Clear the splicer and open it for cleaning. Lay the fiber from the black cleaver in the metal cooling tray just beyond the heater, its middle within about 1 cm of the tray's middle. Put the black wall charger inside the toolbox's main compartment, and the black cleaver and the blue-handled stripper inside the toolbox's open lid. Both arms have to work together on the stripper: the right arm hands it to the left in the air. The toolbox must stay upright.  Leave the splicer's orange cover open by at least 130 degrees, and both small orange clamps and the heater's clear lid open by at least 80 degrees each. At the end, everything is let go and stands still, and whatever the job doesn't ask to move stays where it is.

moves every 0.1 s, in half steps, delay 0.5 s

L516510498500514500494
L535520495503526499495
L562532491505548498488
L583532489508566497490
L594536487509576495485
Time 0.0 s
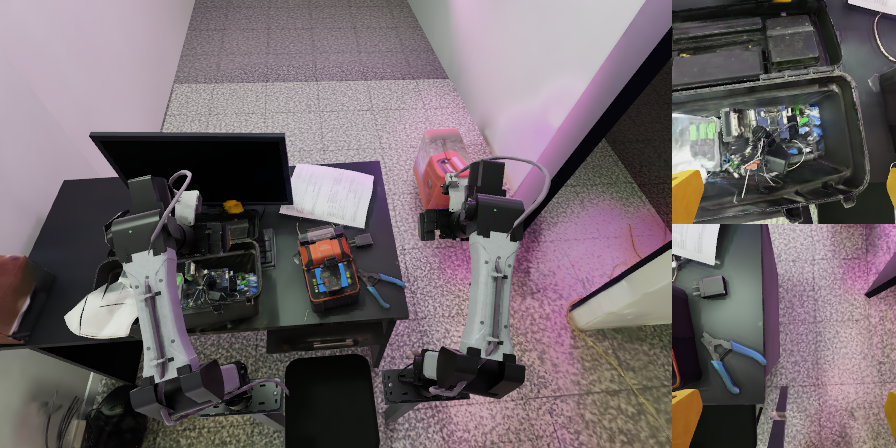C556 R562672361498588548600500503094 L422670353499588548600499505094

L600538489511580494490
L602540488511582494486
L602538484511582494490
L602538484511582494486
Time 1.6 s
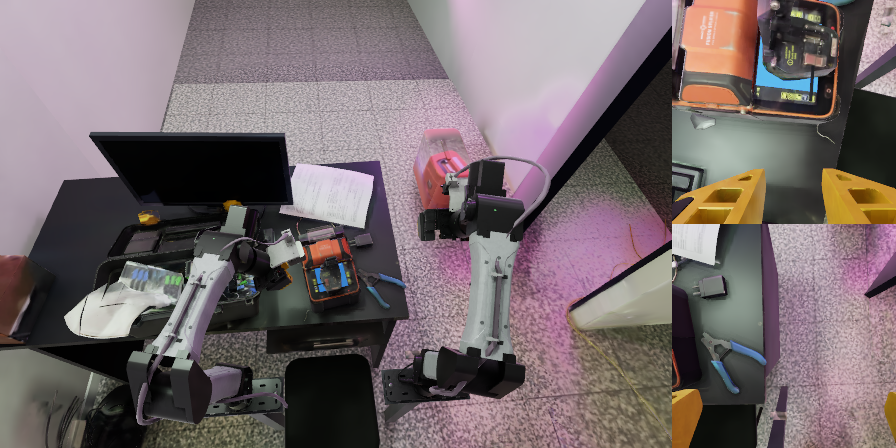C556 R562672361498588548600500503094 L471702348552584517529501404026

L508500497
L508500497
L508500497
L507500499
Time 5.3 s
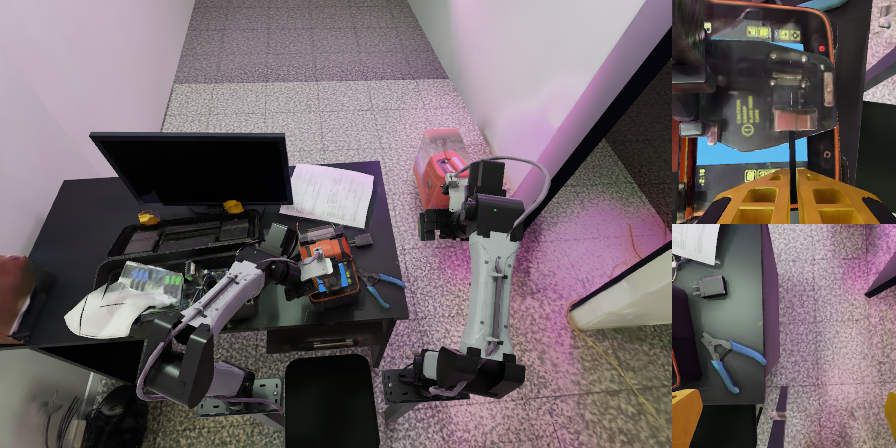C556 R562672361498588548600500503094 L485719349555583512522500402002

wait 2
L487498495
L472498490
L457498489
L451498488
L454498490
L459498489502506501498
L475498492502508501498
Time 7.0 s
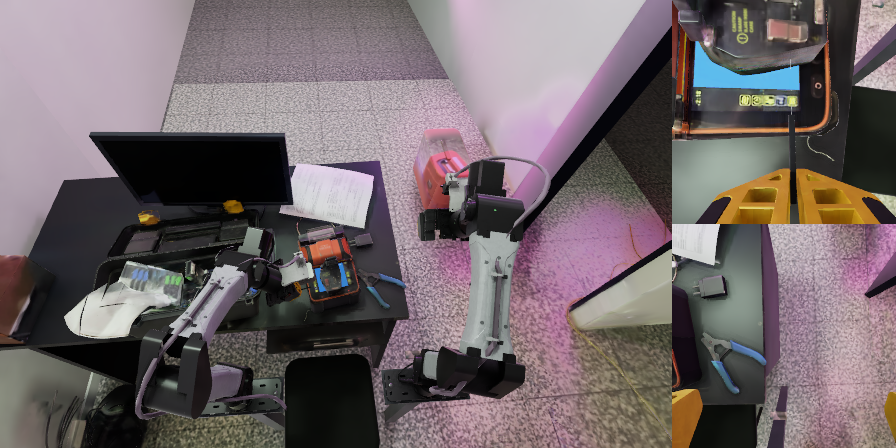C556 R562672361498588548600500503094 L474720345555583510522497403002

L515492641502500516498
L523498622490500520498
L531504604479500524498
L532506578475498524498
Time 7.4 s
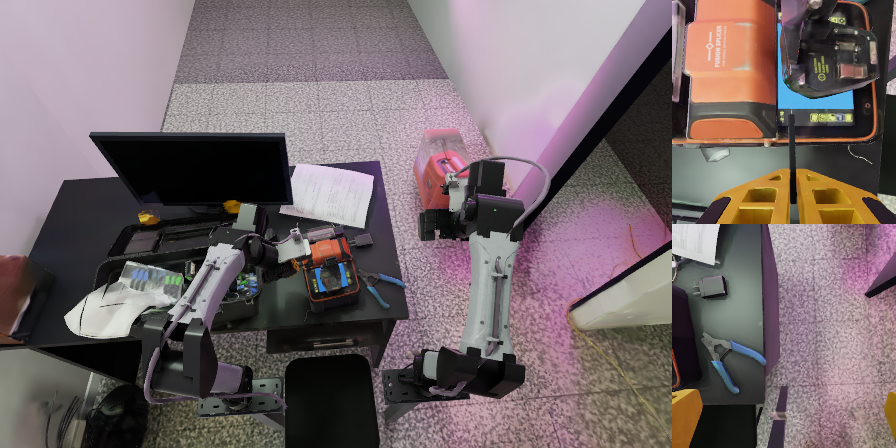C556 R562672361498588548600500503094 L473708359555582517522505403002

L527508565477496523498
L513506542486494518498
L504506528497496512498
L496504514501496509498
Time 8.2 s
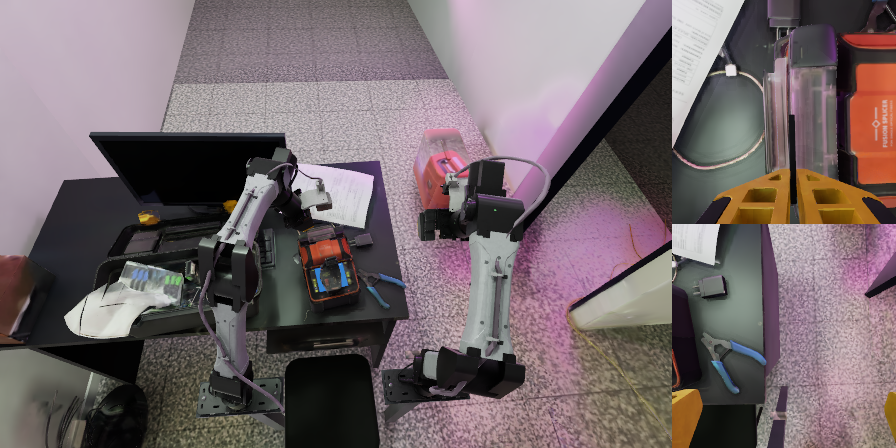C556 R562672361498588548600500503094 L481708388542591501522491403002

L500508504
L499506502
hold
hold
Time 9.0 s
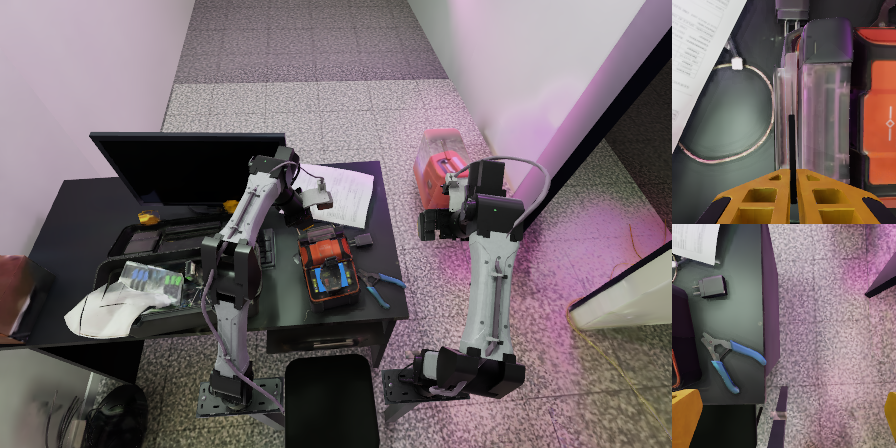C556 R562672361498588548600500503094 L480708390539592502524492403002

L497532501495502528498
L492528503498500521498
L490524504502500512498
L490516504502498505498
L492514499
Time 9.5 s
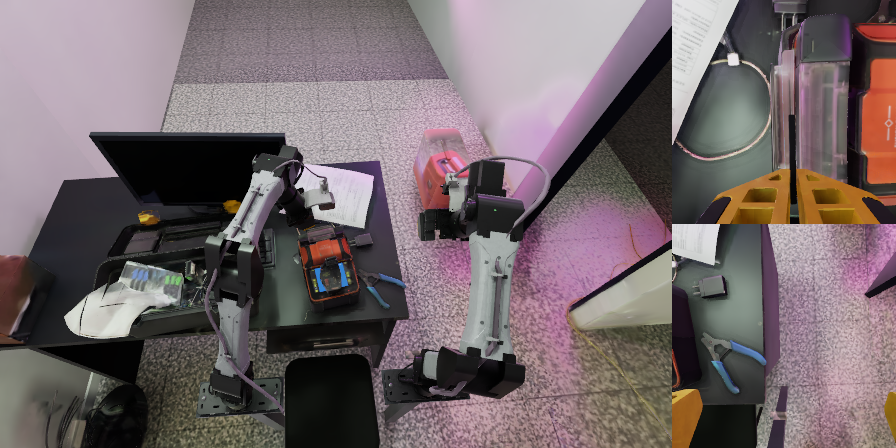C556 R562672361498588548600500503094 L481709389534594499523491403002

L493510495
L493508495
L493506495
L493506495
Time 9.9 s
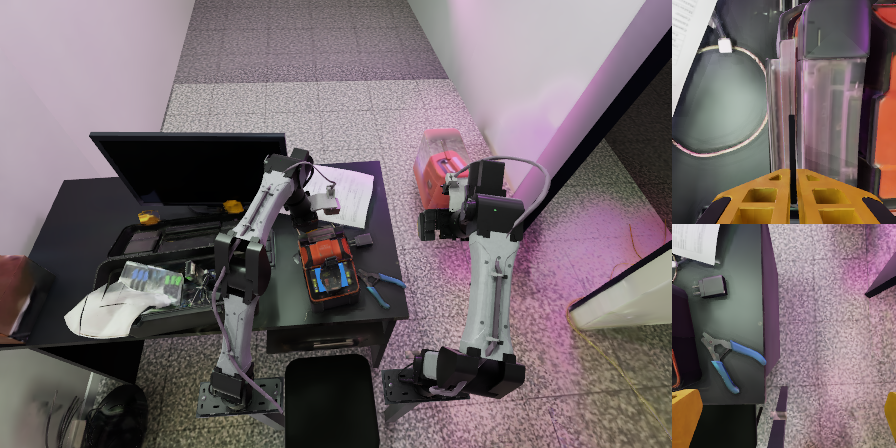C556 R562672361498588548600500503094 L481713389525597497522492403002

L495502496
L495498496
L496496494
L497496492
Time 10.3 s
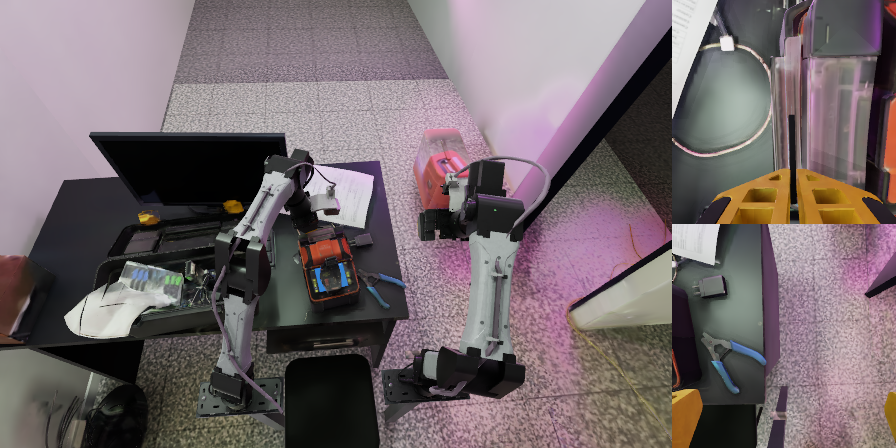C556 R562672361498588548600500503094 L481714390524597498523492403002

L498496495
L500496496
L501496498
L501496498
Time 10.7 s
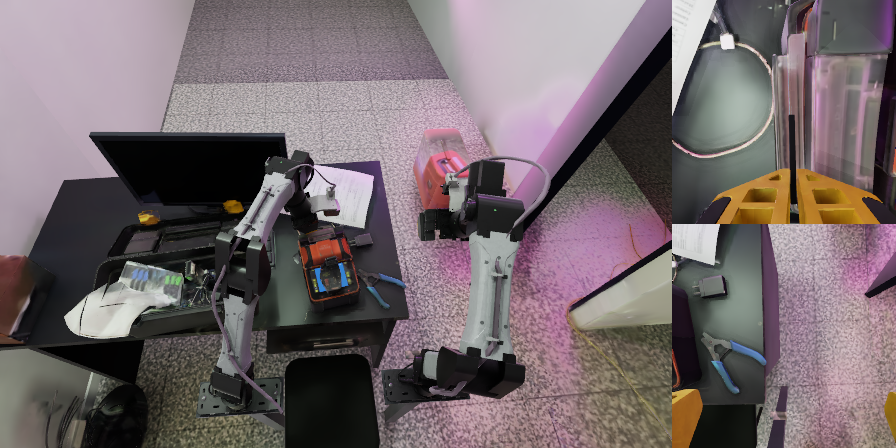C556 R562672361498588548600500503094 L481715390524597498523492403002

hold
hold
hold
hold
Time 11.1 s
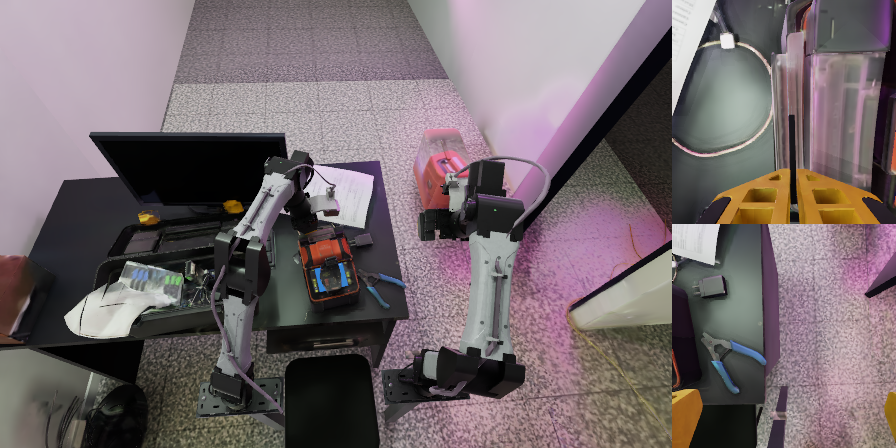C556 R562672361498588548600500503094 L480715390524597498523493403002

L500498500498500499514
L502498501500500500507
hold
L504504500
L506504502
L506504502
L504504502
L504504500
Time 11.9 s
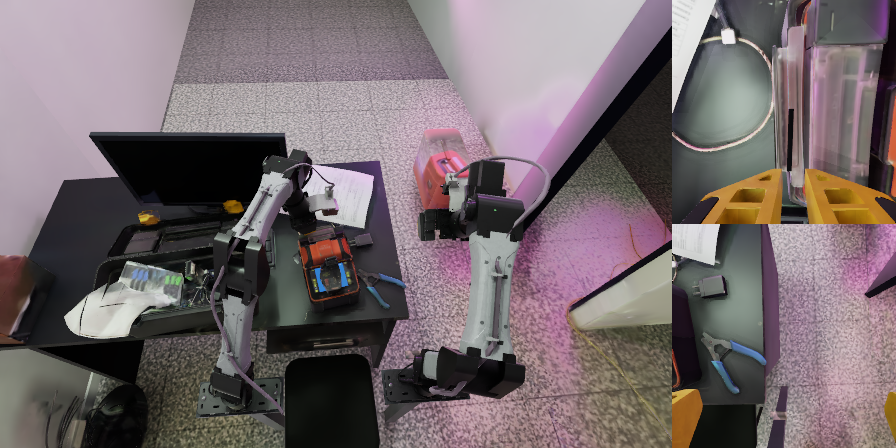C556 R562672361498588548600500503094 L480714389523597498524492403009

L504504500
L504504500
L504504500
L503504499
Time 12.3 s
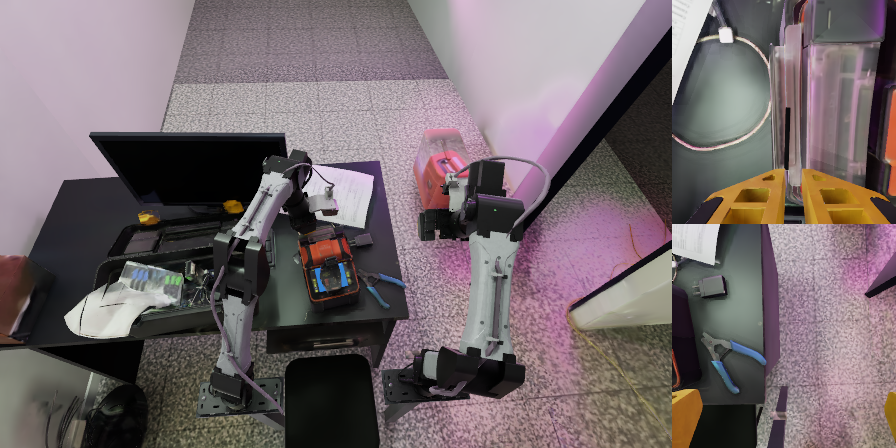C556 R562672361498588548600500503094 L480714389523597498524492403007

hold
L501504498
hold
hold
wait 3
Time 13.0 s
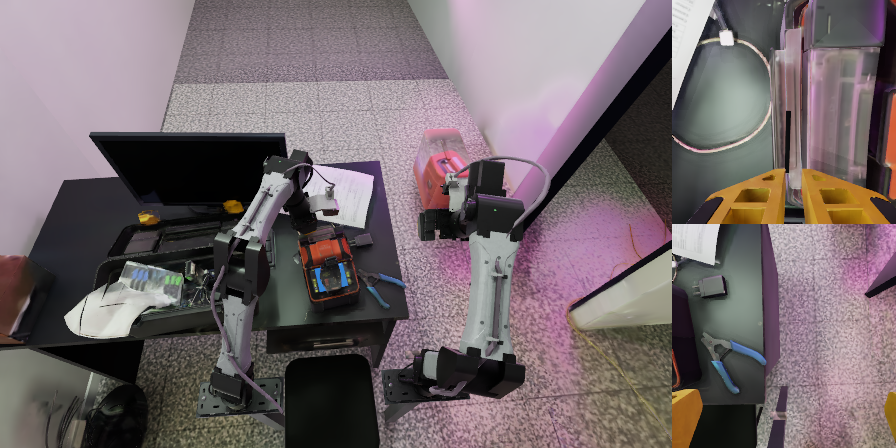C556 R562672361498588548600500503094 L480714389524597498523492403007

hold
L497486503
L497470507
L490448504517496501505
L481434509537492500505
L461436469537470489513
L445434438534452480511
L438448416527434481516
L436464415520422484511
L448478418518414492515
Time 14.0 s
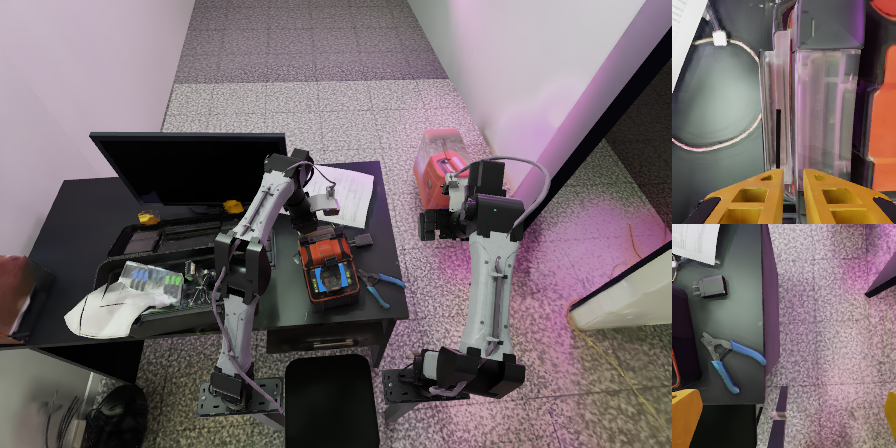C556 R562672361498588548600500503094 L480713388524597497523492403010

L454484423520410498511
L470486431524410499514
L479484441527410498509
L490488450530412495513
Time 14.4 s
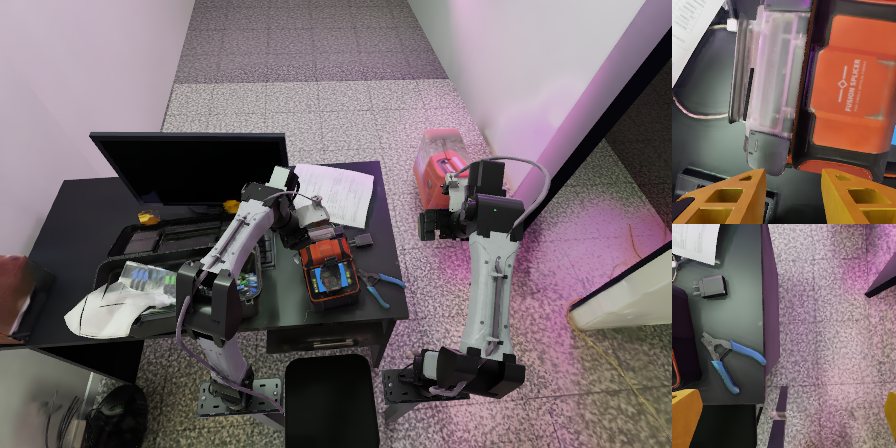C556 R562672361498588548600500503094 L475707375530593520542505410030

L499490456534416492510
L507488462538420487514
L512486466542424483509
L518484477546426478513
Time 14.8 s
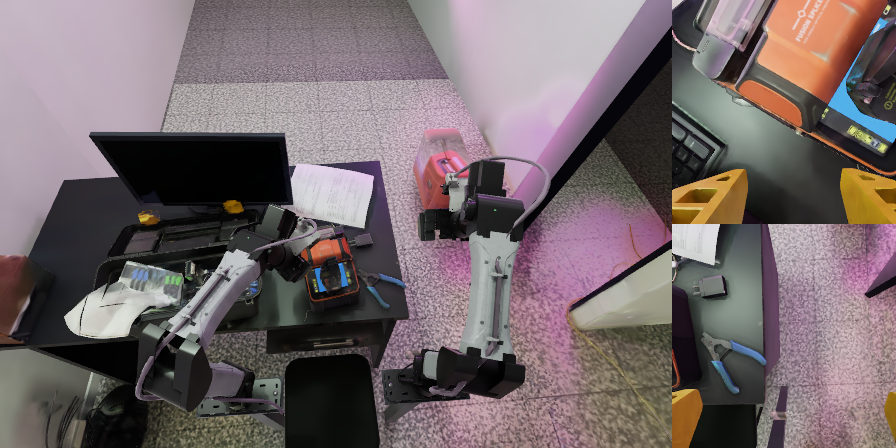C556 R562672361498588548600500503094 L472707358523590537572510431049

L522482488549428477509
L543490516553426481510
L566502538557424487506
L563498557569422481500
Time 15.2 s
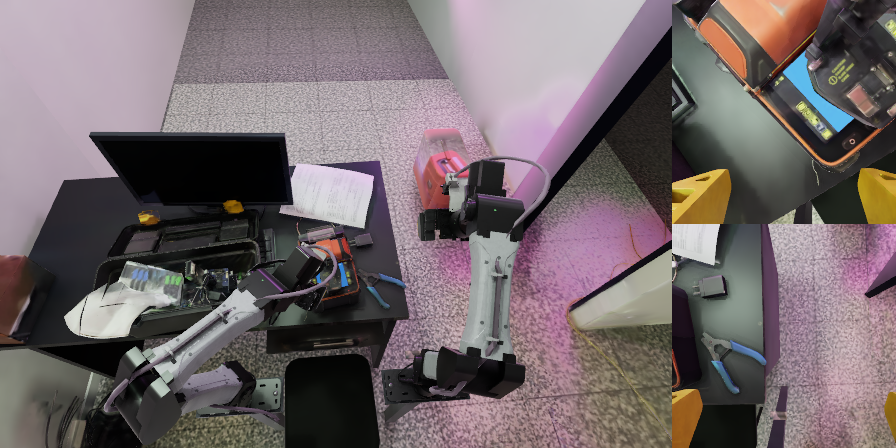C556 R562672361498588548600500503094 L478710344513585551589513456067

L560472568585424468500
L537448563573444465500
L521438550555464471500
L513436538538480477500
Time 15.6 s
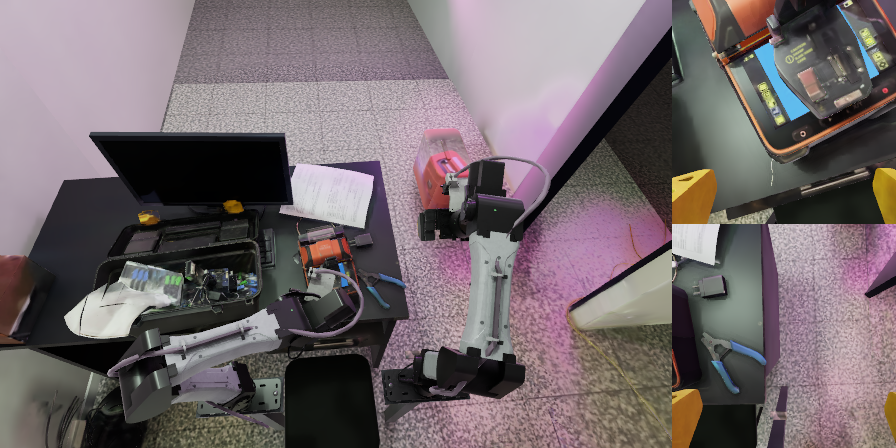C556 R562672361498588548600500503094 L487716336501576565597514481081

L516446530528488484500
L513454525522492490500
L513456525518494492500
L509466521515496495500
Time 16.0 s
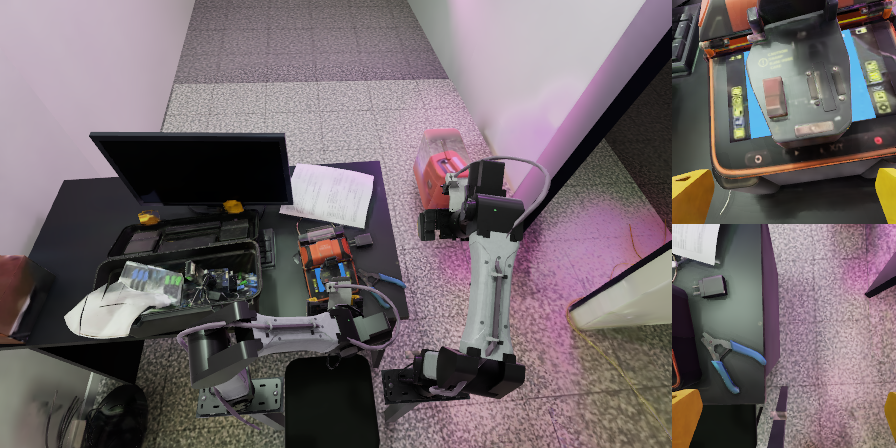C556 R562672361498588548600500503094 L494722341482558579598512514083

L503478514511496500500
L499490508506498502500
L498496506
L495502502
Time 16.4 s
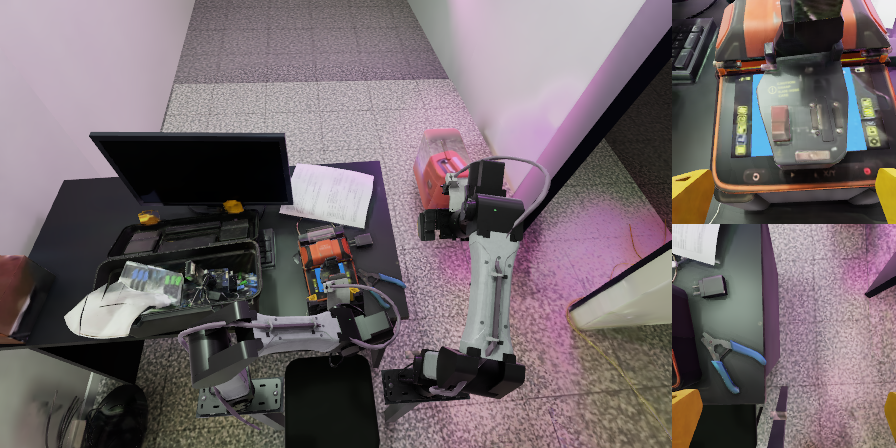C556 R562672361498588548600500503094 L495719342481553583598505519083

L497504501
L497504501
hold
hold
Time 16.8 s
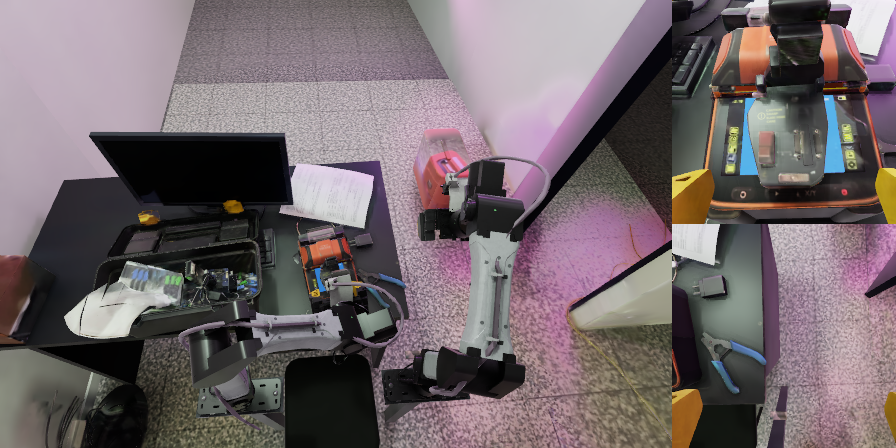C556 R562672361498588548600500503094 L497714344482548586598500521083

hold
hold
L496512516
L491522531
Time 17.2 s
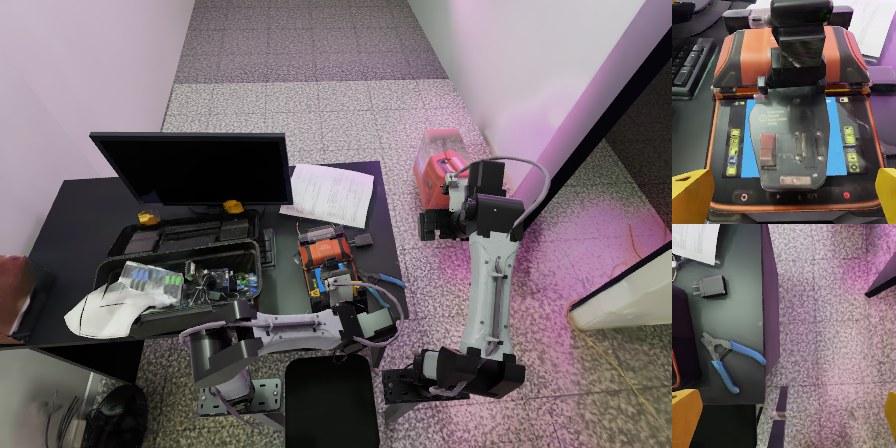C556 R562672361498588548600500503094 L496714345481547586598501521083

L481534542
L471546540493506512500
L474544532492508514500
L477542525491508516500
L485532511492508514500
L487528499490506513500
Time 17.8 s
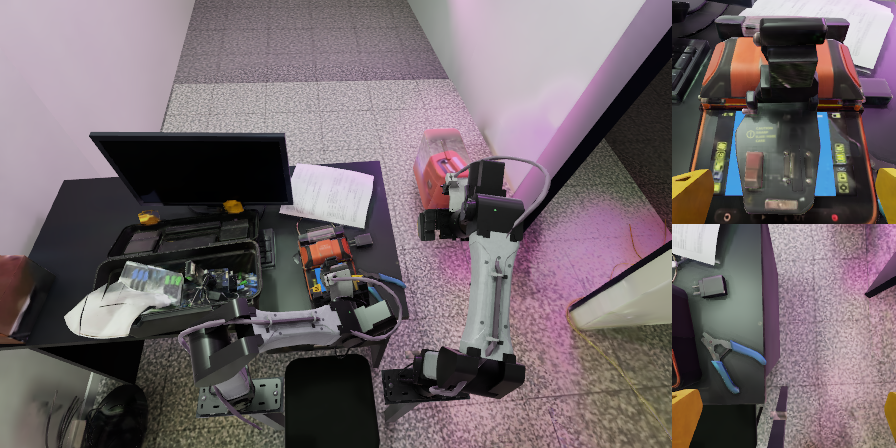C556 R562672361498588548600500503094 L497714349482546587597495523083

L490524492492506510500
L492522492493504506500
L492520492494502504500
L490520492494502504500
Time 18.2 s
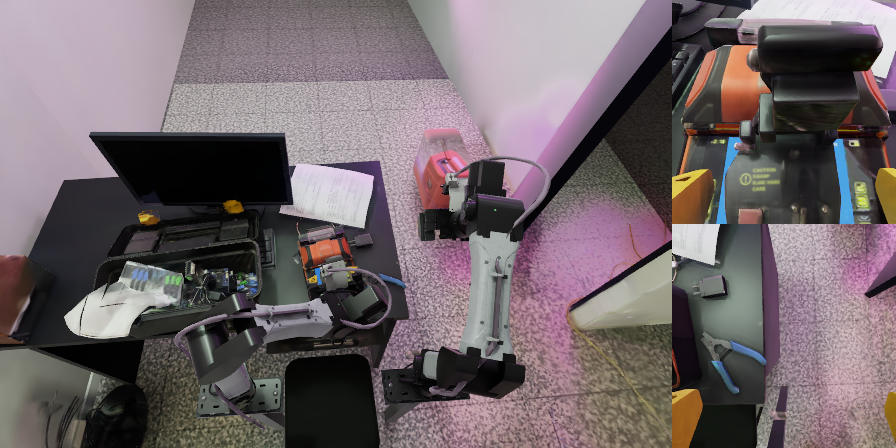C556 R562672361498588548600500503094 L495718357482545587597496523083

L494516493
L495510496
L498504499
hold
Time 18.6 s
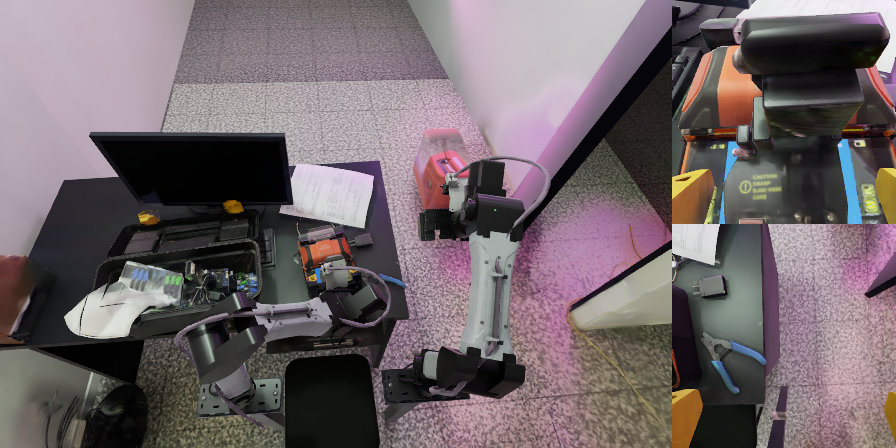C556 R562672361498588548600500503094 L494719357482546587598499521083

hold
hold
L500500500500500500460
L500500500500500500460
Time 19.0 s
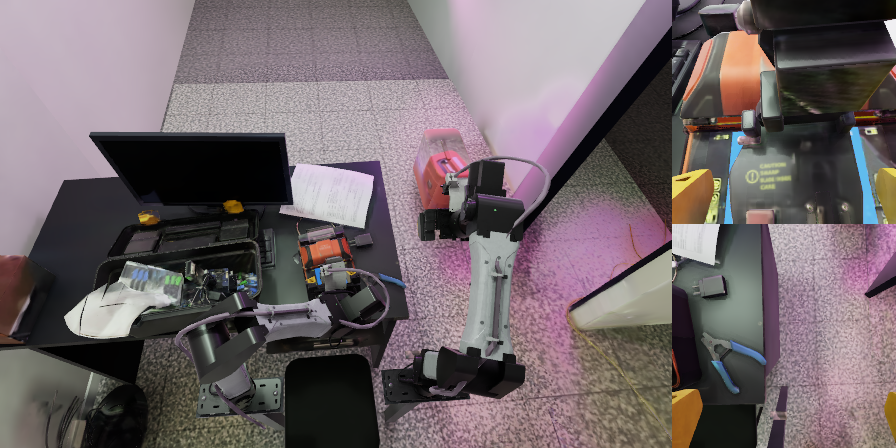C556 R562672361498588548600500503094 L493721356482548586598501520083

L500500500500500500460
L498500499500500500460
L500498500500500500460
L500500500502500501460
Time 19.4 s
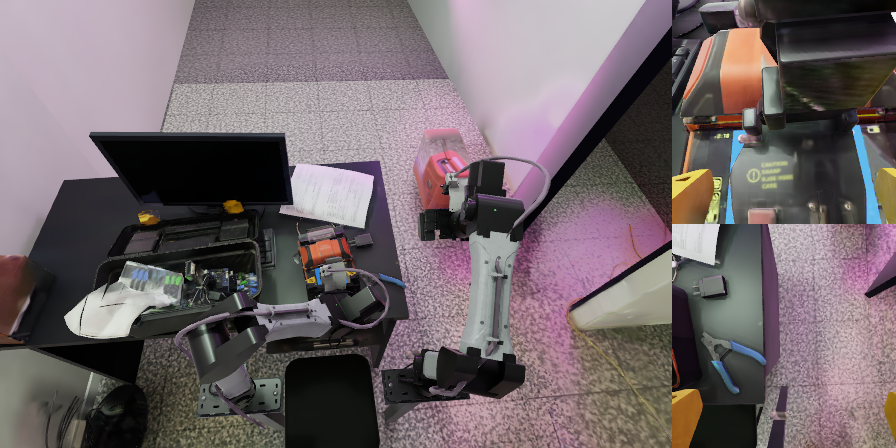C556 R562672361498588548600500503094 L493721356482548586598502520073

hold
hold
hold
hold
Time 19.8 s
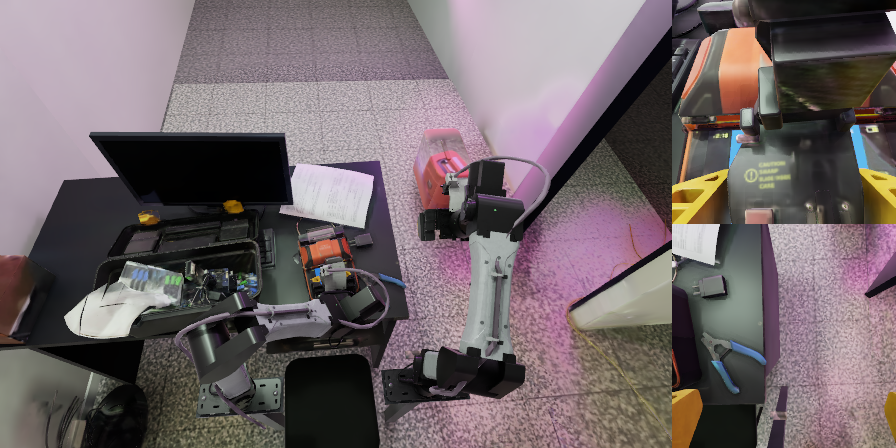C556 R562672361498588548600500503094 L493721356482548586598501520057

L495474496
L495450491
L488418493
L492390499506500492490
L475386533501500481490
L450392564492498477490
R484510506494496508500 L418418583483500484490
R470522516490492520500 L415436586477506488490
R445538527481486535500 L418446587474514489490
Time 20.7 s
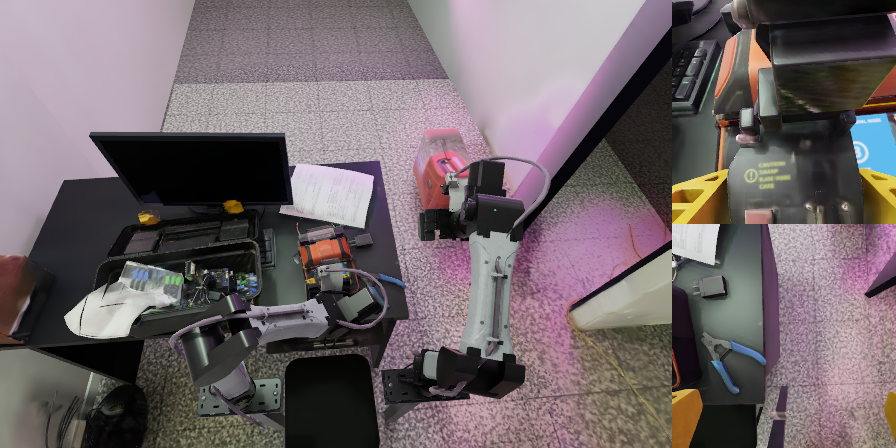C556 R562672361498588548600500503094 L489719353478551583598511519057

R424548538474482548500 L424444590473518487490
R407550541472478558500 L425440592475520487490
R399544545475476561500 L428442596475522487490
R395536545476476564500 L429452598475522487490
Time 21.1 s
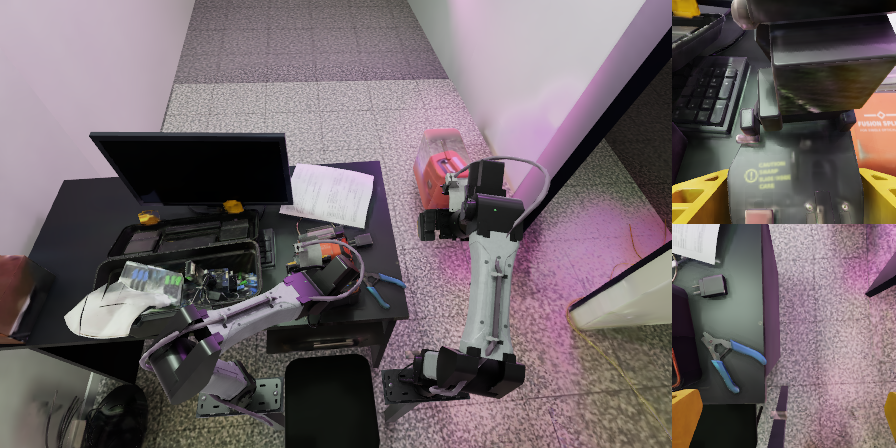C556 R562673361497588547600501504094 L475710363476559577597506525057

R393532544476476564500 L427454597478522486490
R393530544477476566500 L423456598480520485490
R395528545477478566500 L419458596480520485490
R395526545479476567500 L418486578490518487490
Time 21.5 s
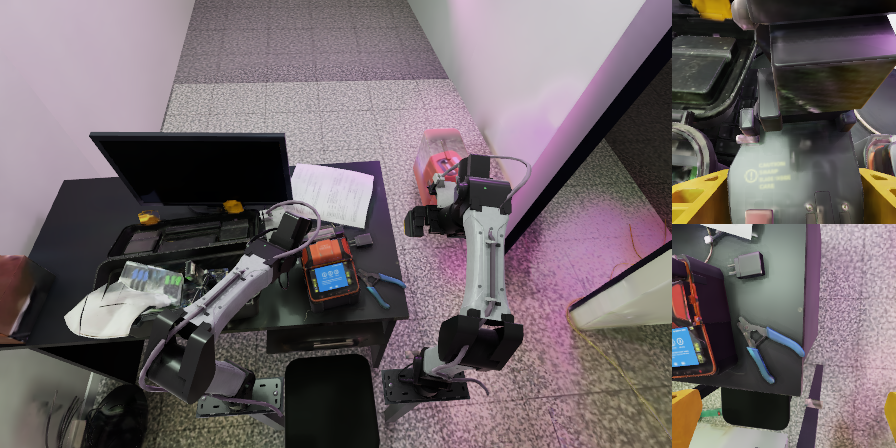C556 R553683366475592530597524509094 L455707376477574564596507527057

R396524548479476567500 L420512562502516490490
R395524545481478568500 L442520535508516492490
R397524544483480567500 L462518523509514493490
R391526533490484556500 L492506510507512494490
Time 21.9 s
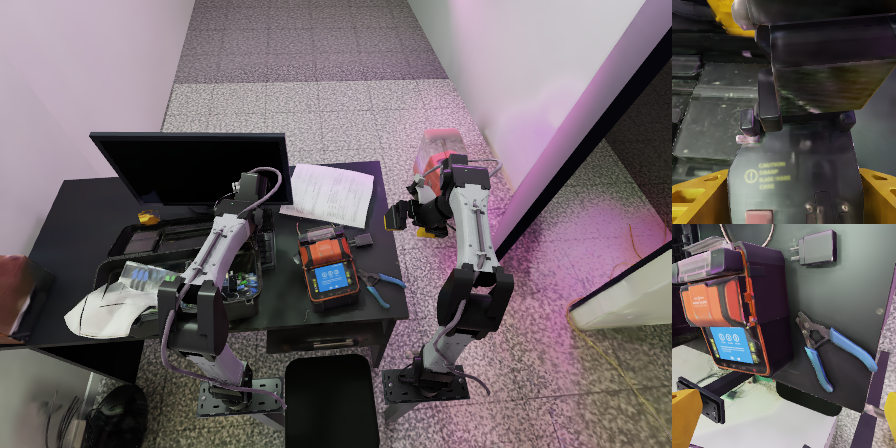C556 R538694372446584509584553510094 L437707389481587546597509523057

R386528524497488544500 L508496508505510493490
R400518511503494529500 L514484512507508494490
R419514492496498520500 L512478514509506495490
R455508488488504512500 L512478514509504495490
